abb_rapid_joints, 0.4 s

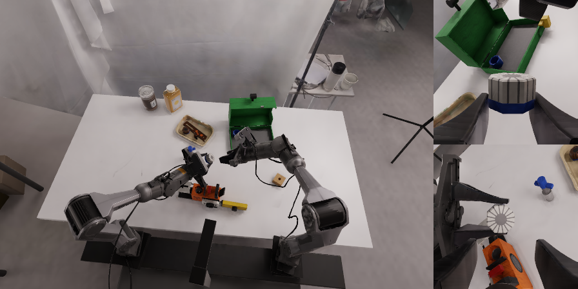R joints 32 90 -61 61 58 -57, 288 -48 235, 11 81 -58, 72 -47 -51, 53. L joints -48 80 -36 -27 -16 54, 291 31 190, 70 -57 -43, -71 -51 -48, 34. Camera -150 -30 1059, 51 2 -86, 6 -100 1
T_ROB_R: MoveAbsJ [32.3,90.5,-61.4,60.7,57.7,-57.0], vmax, fine, tool0;
T_ROB_R: g_MoveTo 52.8;
T_ROB_L: MoveAbsJ [-47.6,79.5,-36.4,-27.0,-15.8,54.0], vmax, fine, tool0;
T_ROB_L: g_MoveTo 33.9;

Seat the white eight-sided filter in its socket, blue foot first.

T_ROB_R: MoveAbsJ [31.6,92.5,-62.7,63.5,60.6,-59.1], vmax, fine, tool0;
T_ROB_R: g_MoveTo 52.1;
T_ROB_L: MoveAbsJ [-50.6,81.1,-36.2,-27.2,-22.1,52.1], vmax, fine, tool0;
T_ROB_L: g_MoveTo 0.0;
